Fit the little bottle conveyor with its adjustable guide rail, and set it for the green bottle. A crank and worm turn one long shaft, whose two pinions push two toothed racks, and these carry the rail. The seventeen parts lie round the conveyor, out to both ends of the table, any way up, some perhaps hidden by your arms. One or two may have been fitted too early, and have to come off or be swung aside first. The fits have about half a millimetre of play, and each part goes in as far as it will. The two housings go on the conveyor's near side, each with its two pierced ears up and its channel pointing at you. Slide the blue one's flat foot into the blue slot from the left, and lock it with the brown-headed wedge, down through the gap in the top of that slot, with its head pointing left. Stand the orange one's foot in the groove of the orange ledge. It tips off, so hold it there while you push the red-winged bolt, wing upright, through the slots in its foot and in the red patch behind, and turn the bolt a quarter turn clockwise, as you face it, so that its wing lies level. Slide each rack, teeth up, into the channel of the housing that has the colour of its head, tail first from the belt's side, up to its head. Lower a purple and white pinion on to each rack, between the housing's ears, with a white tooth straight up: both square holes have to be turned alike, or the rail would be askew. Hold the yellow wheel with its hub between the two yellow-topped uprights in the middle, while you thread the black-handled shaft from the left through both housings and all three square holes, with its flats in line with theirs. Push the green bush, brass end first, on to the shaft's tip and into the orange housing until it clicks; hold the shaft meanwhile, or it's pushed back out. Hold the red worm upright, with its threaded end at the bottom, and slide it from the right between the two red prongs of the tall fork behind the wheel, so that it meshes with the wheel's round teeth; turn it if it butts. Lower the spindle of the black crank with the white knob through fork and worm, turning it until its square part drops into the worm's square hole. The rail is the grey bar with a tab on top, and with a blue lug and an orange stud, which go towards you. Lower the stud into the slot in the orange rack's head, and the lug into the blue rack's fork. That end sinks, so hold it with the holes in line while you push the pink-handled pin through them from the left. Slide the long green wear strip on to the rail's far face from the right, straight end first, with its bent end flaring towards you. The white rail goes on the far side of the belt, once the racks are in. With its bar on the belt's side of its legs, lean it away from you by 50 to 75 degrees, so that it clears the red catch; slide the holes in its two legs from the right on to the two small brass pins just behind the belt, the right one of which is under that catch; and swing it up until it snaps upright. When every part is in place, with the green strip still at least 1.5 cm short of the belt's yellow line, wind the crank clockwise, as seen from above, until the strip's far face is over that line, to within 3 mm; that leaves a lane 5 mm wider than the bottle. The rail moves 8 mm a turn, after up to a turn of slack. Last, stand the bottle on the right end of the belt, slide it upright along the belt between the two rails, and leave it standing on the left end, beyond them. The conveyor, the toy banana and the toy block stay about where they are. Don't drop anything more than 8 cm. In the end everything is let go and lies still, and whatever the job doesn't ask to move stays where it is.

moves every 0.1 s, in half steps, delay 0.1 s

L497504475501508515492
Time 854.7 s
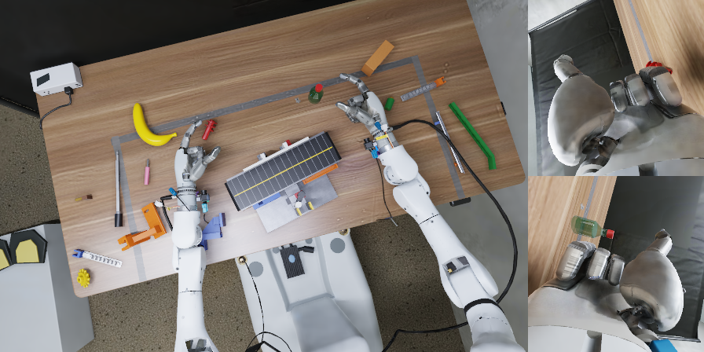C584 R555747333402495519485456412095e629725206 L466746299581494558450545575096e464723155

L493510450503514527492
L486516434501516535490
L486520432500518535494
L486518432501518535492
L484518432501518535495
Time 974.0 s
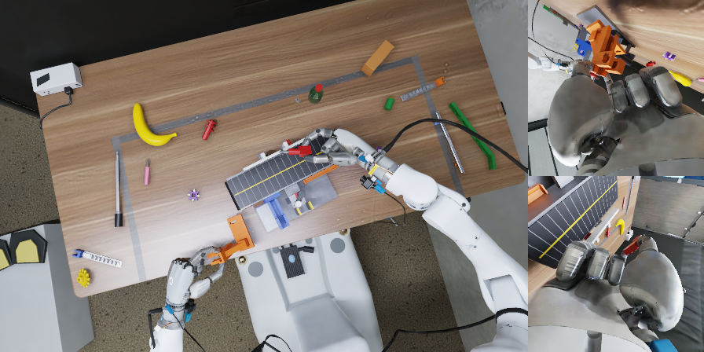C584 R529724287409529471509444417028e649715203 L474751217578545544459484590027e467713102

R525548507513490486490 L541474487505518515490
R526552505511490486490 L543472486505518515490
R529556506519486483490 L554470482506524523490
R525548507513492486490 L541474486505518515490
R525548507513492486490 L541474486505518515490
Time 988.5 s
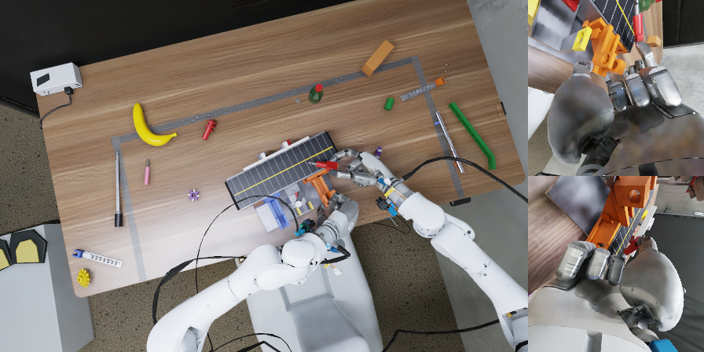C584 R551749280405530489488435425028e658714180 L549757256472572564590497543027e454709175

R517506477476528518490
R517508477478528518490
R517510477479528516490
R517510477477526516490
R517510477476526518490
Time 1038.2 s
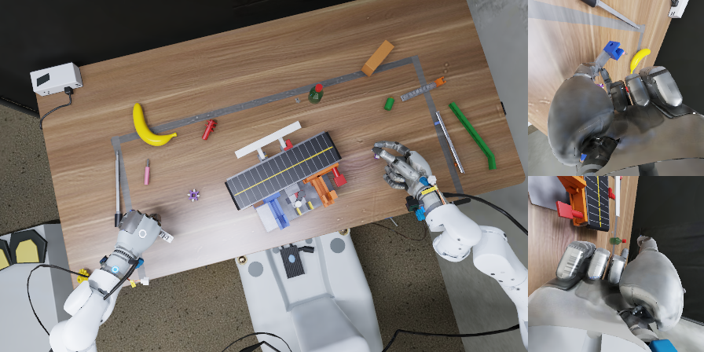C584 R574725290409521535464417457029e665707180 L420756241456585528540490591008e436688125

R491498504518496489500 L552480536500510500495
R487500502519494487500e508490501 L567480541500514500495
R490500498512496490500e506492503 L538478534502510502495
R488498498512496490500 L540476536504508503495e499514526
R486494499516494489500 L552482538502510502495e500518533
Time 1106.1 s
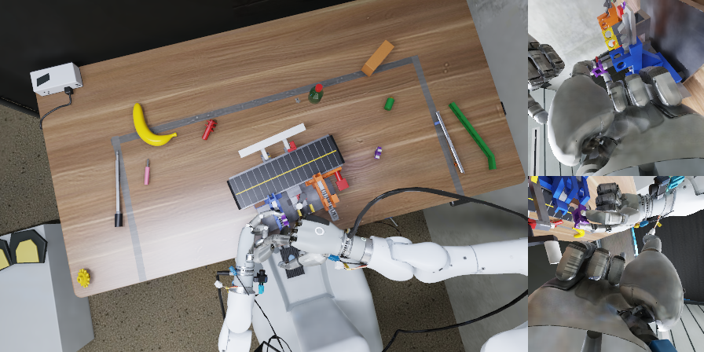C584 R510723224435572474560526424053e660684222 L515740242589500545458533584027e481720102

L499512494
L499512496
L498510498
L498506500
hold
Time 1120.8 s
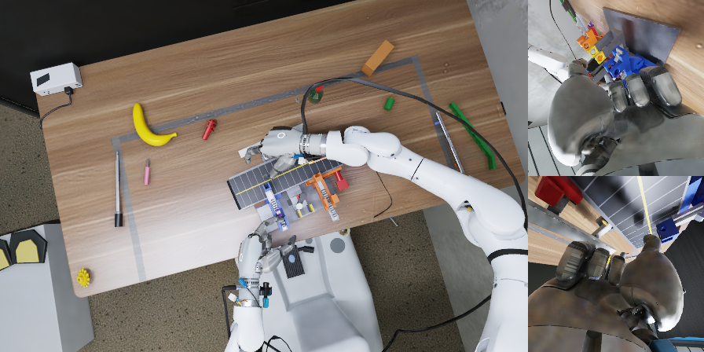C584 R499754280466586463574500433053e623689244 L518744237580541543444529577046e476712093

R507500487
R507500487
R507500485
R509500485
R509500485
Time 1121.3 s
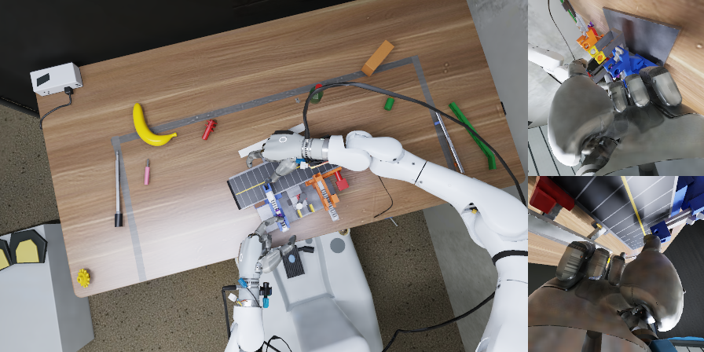C584 R500754277466586463574500432053e626689244 L518744237580541543444529577046e476712093

R507500487
R507500485
R504500489
R503502493
R501502496
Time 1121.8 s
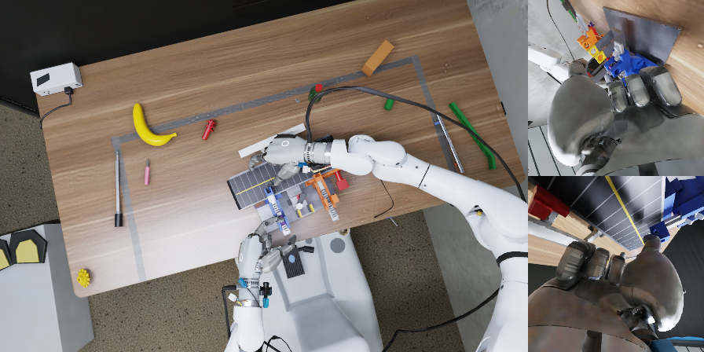C584 R501753275466586463574500432053e628689243 L518744237580541543444529577046e476712093

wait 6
R503502493
R504502489
R505502487
R505502487
R505502485
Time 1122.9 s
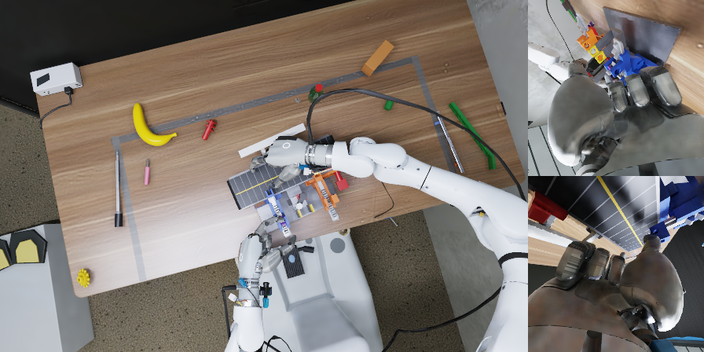C584 R502754273466587463574500432053e630689242 L518744237580541543444529577046e476712093

R505502485
R505500487
R505500487
R503498494
R501500496
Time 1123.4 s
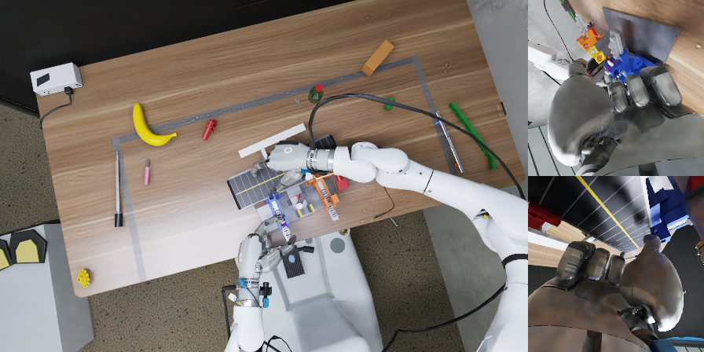C584 R503754271466587463573500432053e632689242 L518744237580541543444529577046e476712092

R501500496
R501500496
R501500496
R501500496
R501500496
R499500496
R499500496
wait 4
R497496507 L496490499
R492490519 L492480499
R494490519 L492484499
R496474530 L484480489
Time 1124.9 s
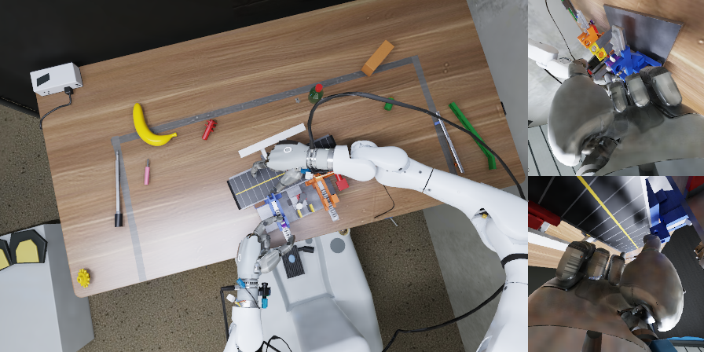C584 R503754270467586462575499433053e631689242 L517742237580541543443529577046e476711092

R500460543 L469474480
R498464540 L479482484
R499478528 L498498489
R501492516 L503502496
R499494514
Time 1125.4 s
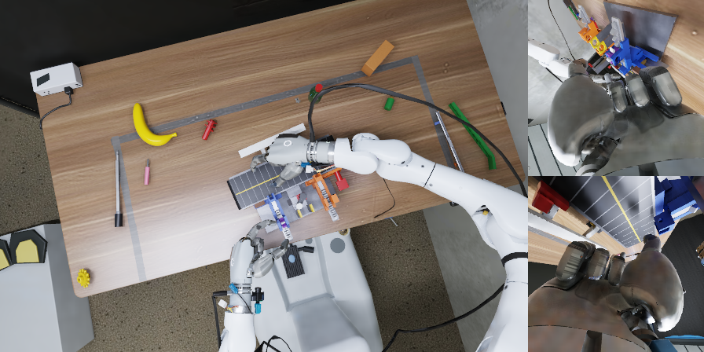C584 R503749274467586462575500434053e630687243 L513738235580541543443529577046e474708089

R499494516
R499494516
R501494516
R501494516
R501494516
R499494516
R499494516
R499494514
R500494512
R500496512
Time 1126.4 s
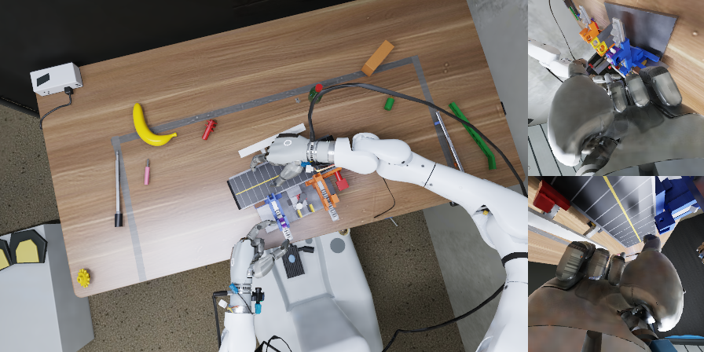C584 R503749274467586462574500433053e630687243 L513738234580541543444529577046e474708089

R500496508
R500498508
R500498508
R500498508
R499496506
R499496506
R499496506
R499498506
R499498504
R499498504
R499496504
R499498504
R499498504
R499498504
R499498504
R499498504
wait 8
R529494508496508497500
R556488515495516495500
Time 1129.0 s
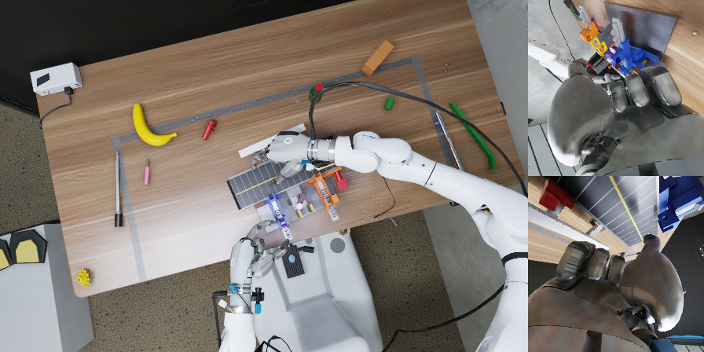C584 R504748276466586463573500432053e631686243 L513738234580541543444529577046e474708089

R574484518493520495500
R546490507494512497500
R546492507494512497500
R557488509494516497500
R574488518493522495500
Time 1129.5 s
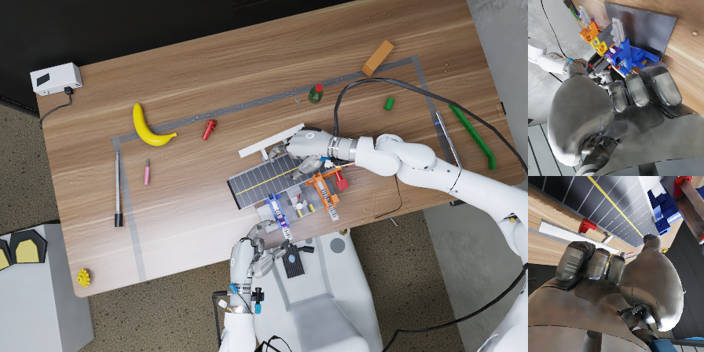C584 R517745280464586464563494422053e643682239 L513738234580541543444529577046e474708089

R545492509495512495500
R544492504494512497500
R557490509494516497500
R576492519493522495500
R547496509495512495500
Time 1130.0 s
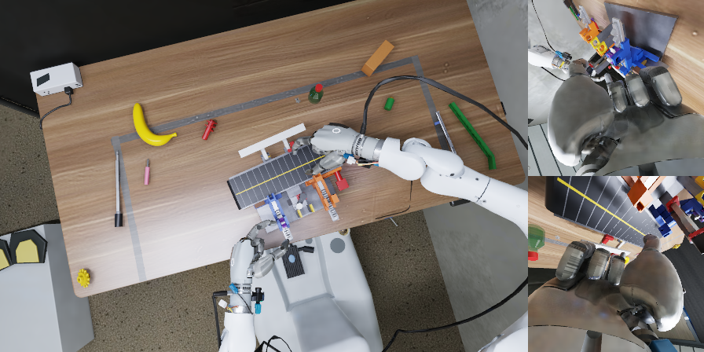C584 R531743284461585465550487414053e654676232 L513738234580541543444529577046e474708089

R544498506496512497500
R557500509494518497500
R576502519493522495500
R545502509495512495500
R543506508494512497500
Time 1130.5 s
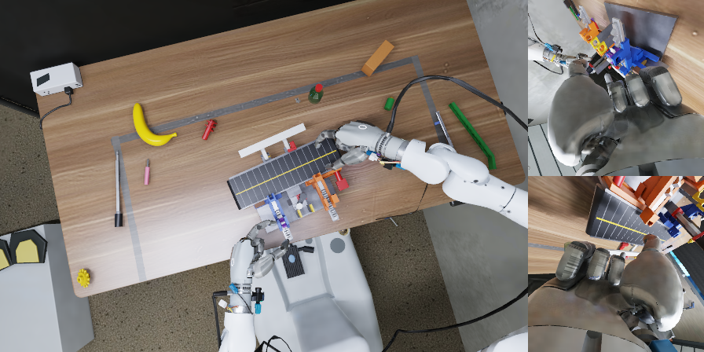C584 R545743288459585467536482408053e661672225 L513738234580541543444529577046e474708089

R555510509493516497500
R576516517493522495500
R546510507495514495500
R542516504495512495500
R552522506493516497500
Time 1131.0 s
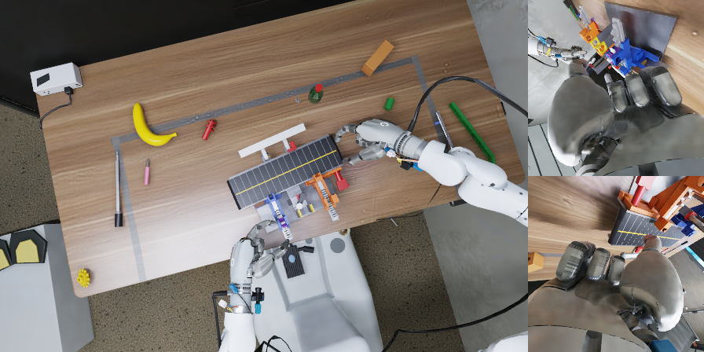C584 R558744292458585469523477405053e666668220 L513738234580541543444529577046e474708089

R571530513491520494500
R546522505494512497500
R544524506494512497500
R553532510493516497500
R571538513493522495500e514536460
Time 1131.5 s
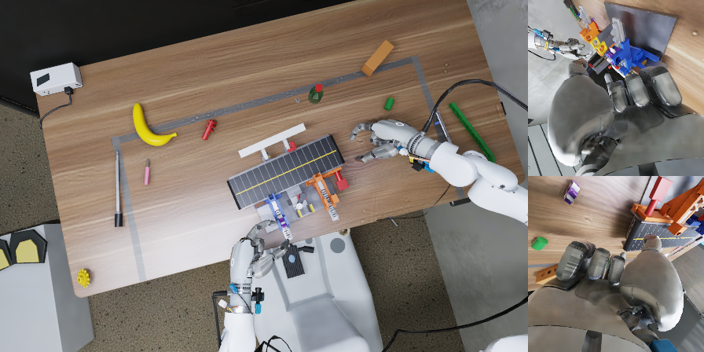C584 R569749295456585470510471405053e668667216 L513738234580541543444529577046e474708089

R549534497494514497500e511530463
R559548491491516494500e511522465
R570556497489520494500
R571558499489520494500
R543538498493512497500
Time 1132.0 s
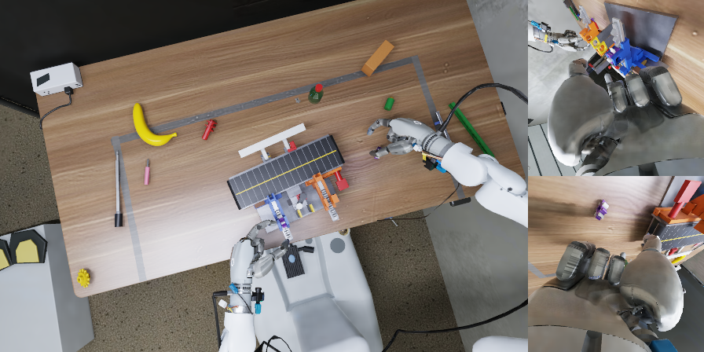C584 R583755299455585473495468406053e670672211 L513738234580541543444529577046e474708089

R540532502494512497500
R544530506494514497500
R549532507493514495500
R540528506494510497500
R526518503496508499500
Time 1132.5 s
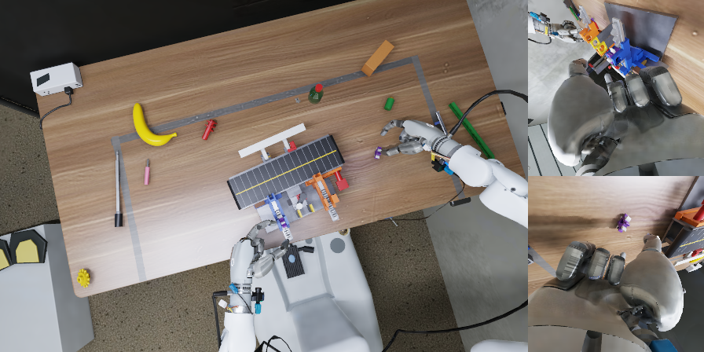C584 R593763301455585474483464408053e670673209 L513738234580541543444529577046e474708089

R513520498
R505524495498502498500
R503524496498502498500e498532489
R501522494e499536485
R500520492498504502500
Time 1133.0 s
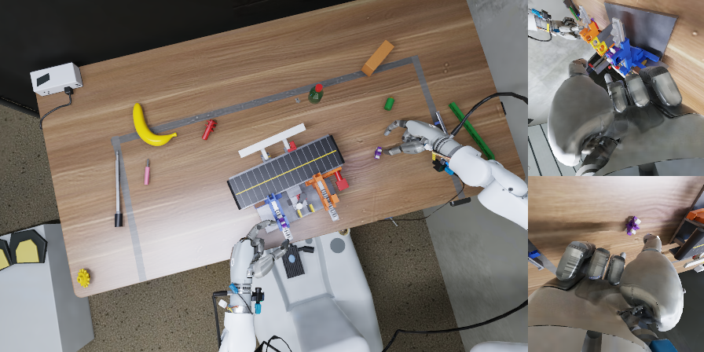C584 R596766302455586475480463409053e670676208 L513738234580541543444529577046e474708089

R502524488
R501520492
R501514496e496530487
R499510496e498526489
R499506494
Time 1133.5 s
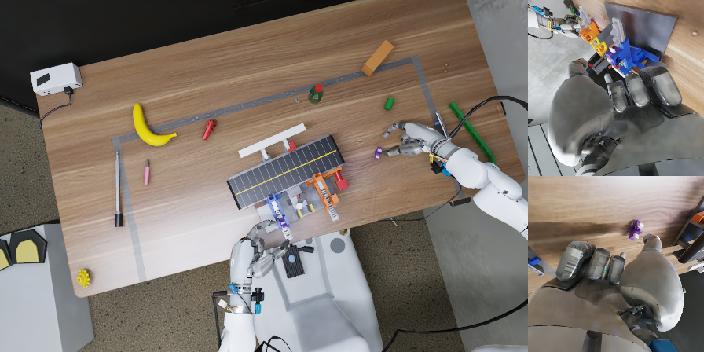C584 R596770301454586476478463410053e670681206 L513738234580541543444529577046e474708089

R501506494
hold
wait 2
R496510489
R493518484496498499500
R489520482
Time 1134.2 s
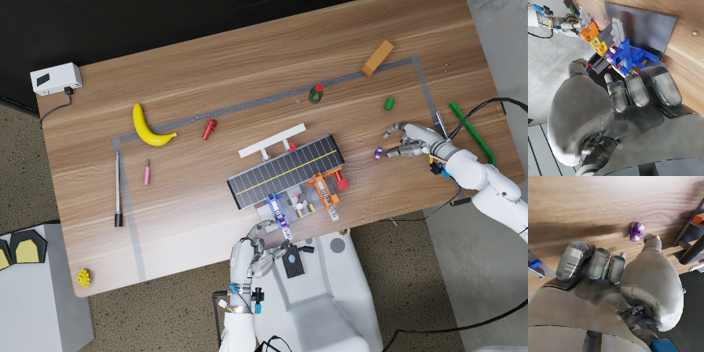C584 R596772300454585475478462410053e670683205 L513738234580541543444529577046e474708089

R489516484e497532485
R492510488e495532483
R490512488
R491514492
R491514492
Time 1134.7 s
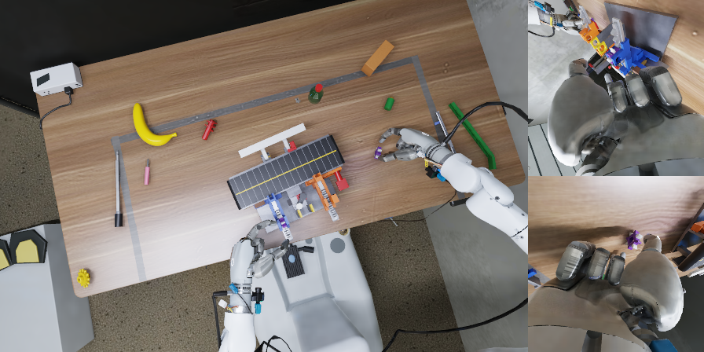C584 R595775298454585474479461410053e669688203 L513738234580541543444529577046e474708089

R493514495e492528488
R496508497500498500495e494524491
R496504497500500502495
R500500498500500500493
R500500498500500500493
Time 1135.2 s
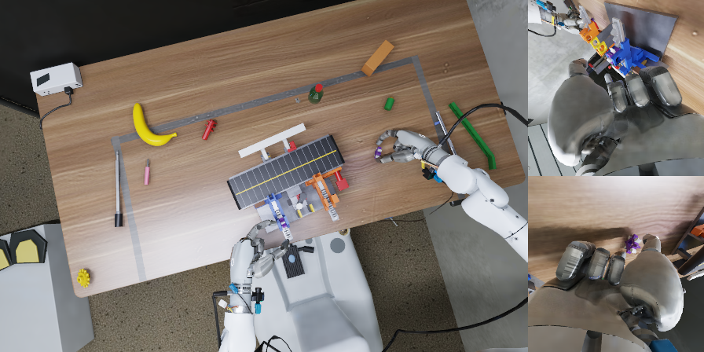C584 R593777297454585473479461410048e668692201 L513738234580541543444529577046e474708089

R500500500500500500493
R500500500500500500493
R498500500500500500493
R498500500500500500493
R498500500500500500493
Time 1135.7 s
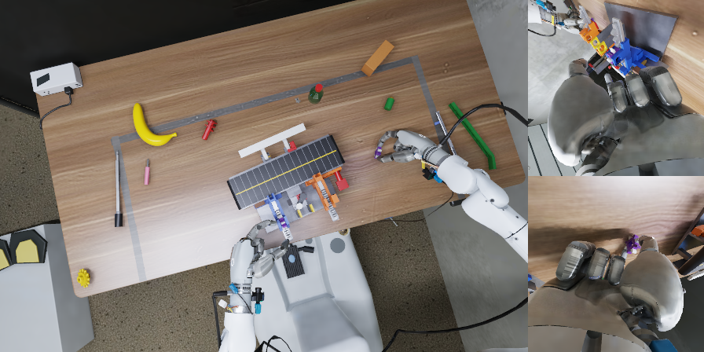C584 R594777297454585473479461410033e668692201 L513738234580541543444529577046e474708089

R500500500500500500493
R500502498500500500493
R500502498500500500495
R500502498500498500495
R500502498500498500507
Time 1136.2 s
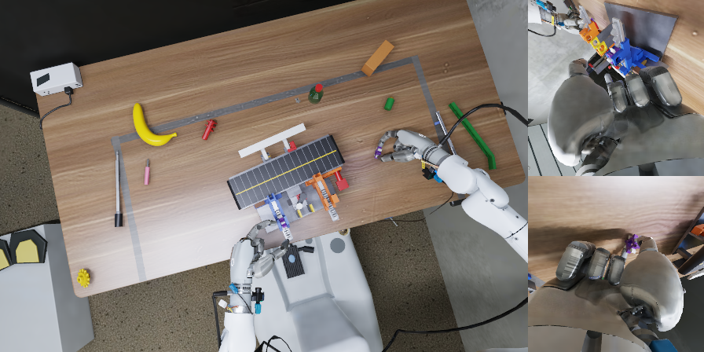C584 R593777297454585474479461410029e668692201 L513738234580541543444529577046e474708089

hold
hold
hold
R497470495500500500490
R495440493500498500490
R464420473510484500490
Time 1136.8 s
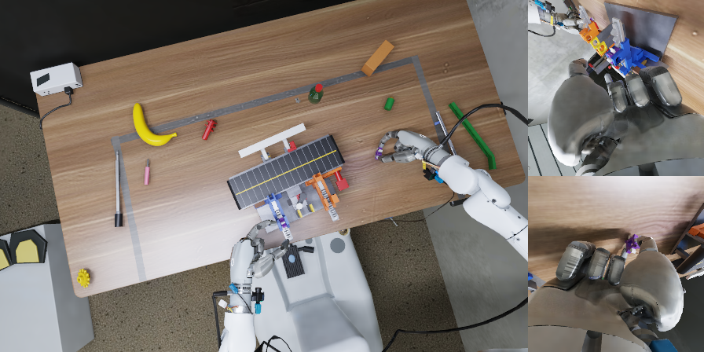C584 R593774296454585473480460410029e669690201 L513738234580541543444529577046e474708089

R442424452518474499490e518480471
R424434429518468501490e514498460
R423438424518468503490
R424438427518468503490
R424438429520468502490e506508471
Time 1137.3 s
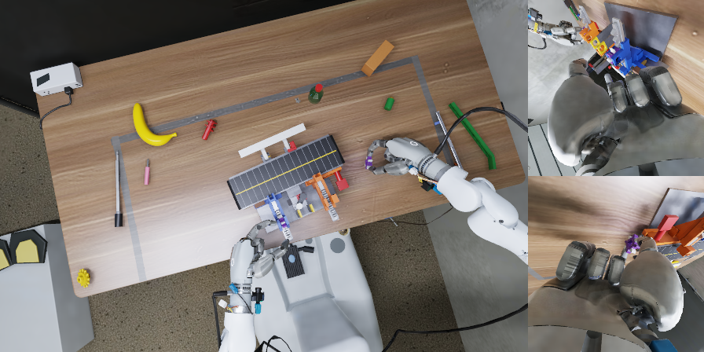C584 R576754282460589477504476403029e673685195 L513738234580541543444529577046e474708089

R424436430520466502490e501520472
R420432430519466506490
R423428434522468504490
R423432432520468502490
R434446443518472501476e493518503
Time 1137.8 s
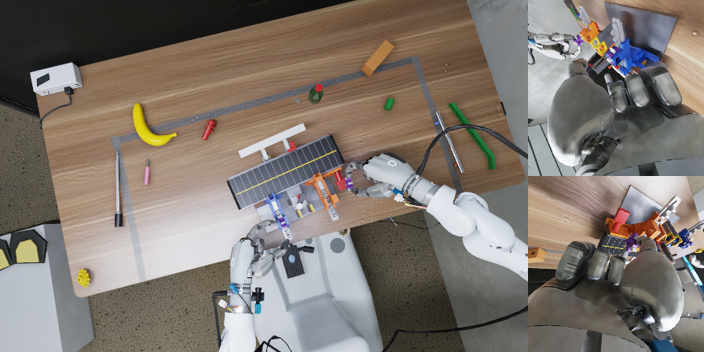C584 R560740267464591481530492405027e673686192 L513738234580541543444529577046e474708089

R449464458514478503476e490532498
R459474468509486504476
R468476476510488502490
R479484484506492501490
R489502492e491526494
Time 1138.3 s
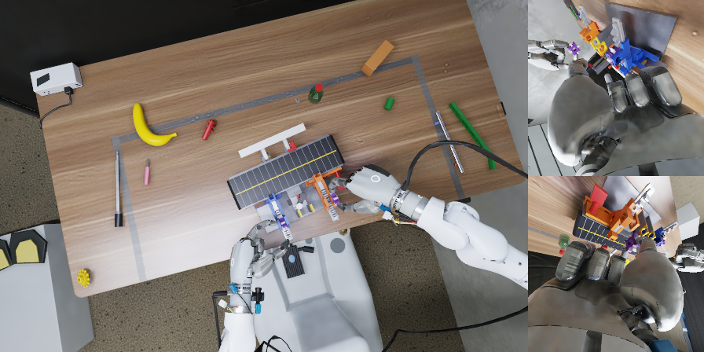C584 R549733258466593485544502410027e672689193 L513738234580541543444529577046e474708089

R494512497e490534488
R494514497
R498512502
R498512502
R498512502
